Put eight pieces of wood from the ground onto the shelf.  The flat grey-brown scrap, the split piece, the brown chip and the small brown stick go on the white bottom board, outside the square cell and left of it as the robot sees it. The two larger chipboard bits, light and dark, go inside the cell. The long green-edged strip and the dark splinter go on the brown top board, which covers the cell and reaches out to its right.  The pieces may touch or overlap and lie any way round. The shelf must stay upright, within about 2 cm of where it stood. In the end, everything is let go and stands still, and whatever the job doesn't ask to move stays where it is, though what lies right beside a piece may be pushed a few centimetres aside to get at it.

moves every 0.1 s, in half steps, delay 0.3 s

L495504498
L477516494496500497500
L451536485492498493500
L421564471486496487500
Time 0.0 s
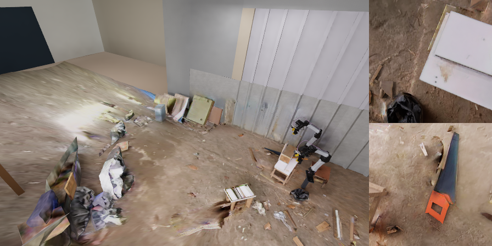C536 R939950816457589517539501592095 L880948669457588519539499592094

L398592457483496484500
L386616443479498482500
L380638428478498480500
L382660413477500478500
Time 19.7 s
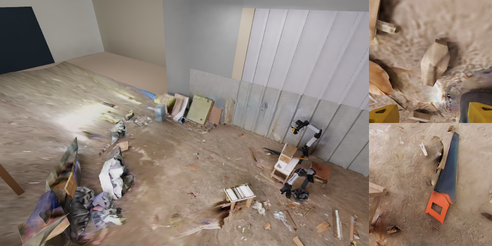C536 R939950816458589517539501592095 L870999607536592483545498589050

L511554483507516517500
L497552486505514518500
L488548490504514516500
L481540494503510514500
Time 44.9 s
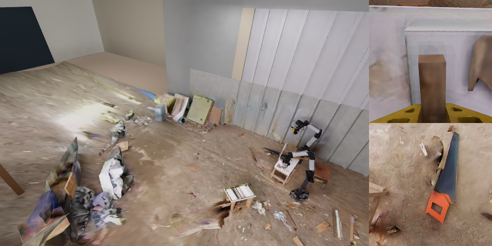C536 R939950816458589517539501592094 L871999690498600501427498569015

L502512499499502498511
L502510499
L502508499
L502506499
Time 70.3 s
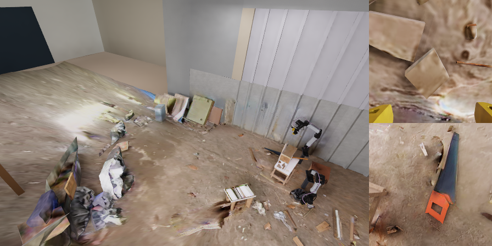C536 R939950816458589517539501592094 L909999580493600497401493486059

L508526498504442491500
L506526494502448495500
L505528493499460494500
L503530489497472495500
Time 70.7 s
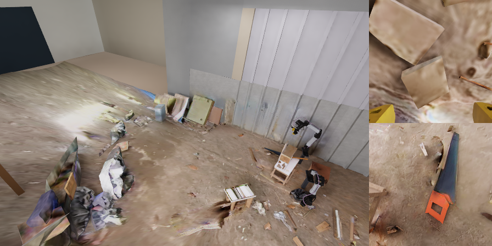C536 R939950816458589517539501592094 L908999579495600498409495459056

L502530487495482496500
L502530487495488496500
L505524493497492495500
L507520496501494493500
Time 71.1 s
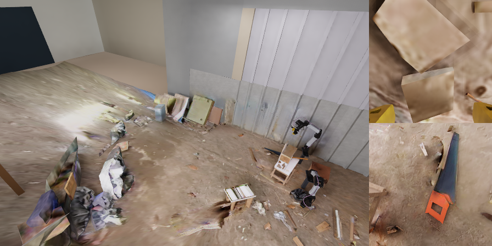C536 R939950816458589517539501592094 L908999580496600499418496443056

L508510498501496493500
L507504496499496494500
L507504496499498494500
L507504496499498494500
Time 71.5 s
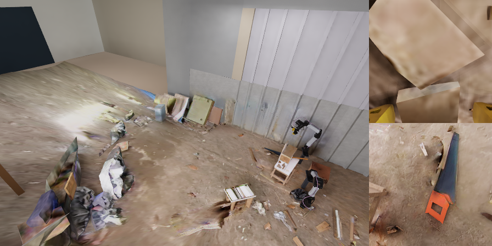C536 R939950816458589517539501592094 L908999580496600499419496441056

L507504496499498494500
L507504496499498494495
L507504496497498495495
L505504497497498495500
L506504499
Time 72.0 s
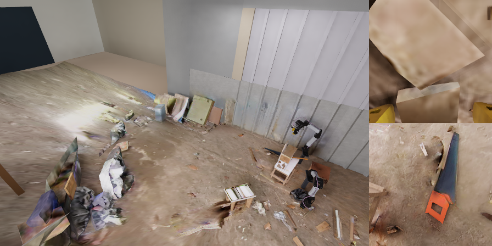C536 R939950816458589517539501592094 L908999580496600500419497441055

L505504497
L506504499
L504502500499500498460
L504502500499500498460
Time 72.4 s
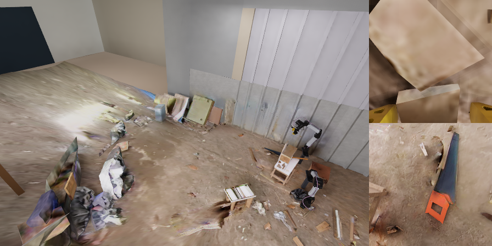C536 R939950816458589517539501592094 L908999580497600499420498440052

L499502498498500501463
L499502498498500501463
L499502498498500501463
L499486498
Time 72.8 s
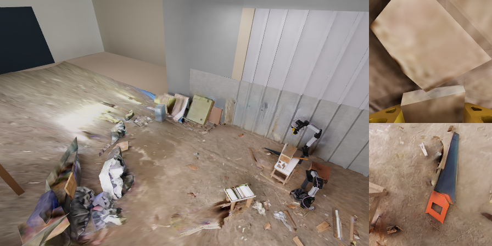C536 R939950816458589517539501592094 L909999580499600500420499440037

L499472498
L499442498
L500414496
L495376491
L487352480497500506490
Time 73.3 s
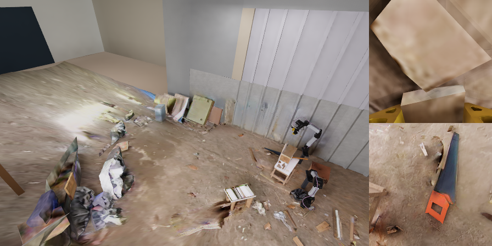C536 R939950816458589517539501592094 L909999580499600500420499440037

L487382484
L494428497
L501468515507500501490
L506484524511500499490
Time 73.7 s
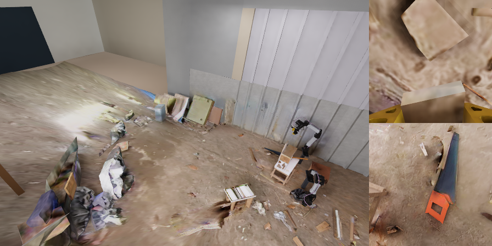C536 R939950816458589517539501592094 L909999579499600497420497440037

L503482519507500501490
L501482515505500502490
L498482510
L493480499
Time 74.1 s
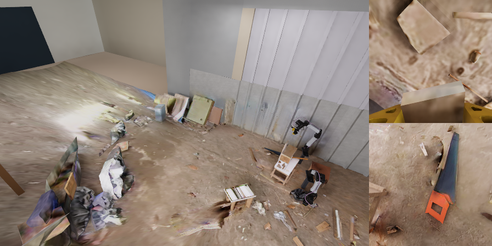C536 R939950816458589517539501592094 L909999578499600497420497440037

L490482489
L491488491
L494498497
hold
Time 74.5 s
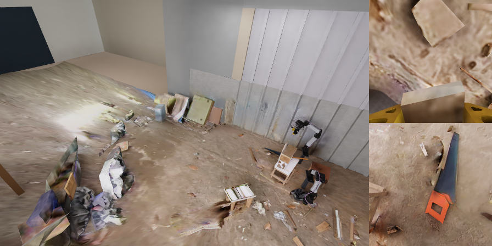C536 R939950816458589517539501592094 L910999580500600499420499440037

hold
hold
hold
L497486504501506502490
